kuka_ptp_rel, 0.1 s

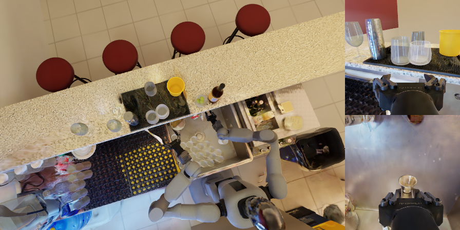R joints 11 70 -94 81 110 19 45, 688 -70 260, 86 8 -50, 9 -100 0, 31. L joints -12 -14 37 -130 -115 18 -80, 559 345 664, 90 30 -31, 30 -95 -4, 92. Camera 449 338 1949, 17 -5 -98, -29 -96 0

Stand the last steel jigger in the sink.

R: PTP_REL {A1 -0.69, A2 0.54, A3 0.01, A4 -1.12, A5 0.02, A6 0.14, A7 -0.44}
R: GRIP(0.0)
L: PTP_REL {A1 -0.26, A2 0.01, A3 -0.20, A4 0.21, A5 0.05, A6 0.23, A7 -0.02}
L: GRIP(92.1)
